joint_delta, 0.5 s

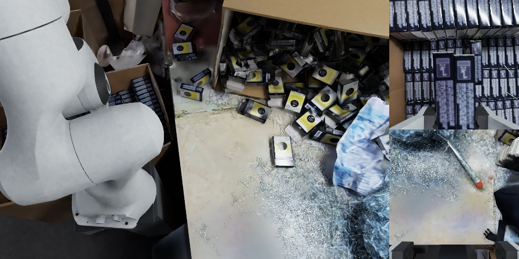R joints -1 -37 0 -160 -1 120 44, 322 -186 292, -4 -1 -100, 1 -100 1, 78. L joints 105 33 1 -159 3 192 137, -83 499 -44, 0 0 -100, 18 -98 0, 34. Camera 153 12 749, 6 41 -91, 99 -14 0

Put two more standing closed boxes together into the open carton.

L490628504565494564496498
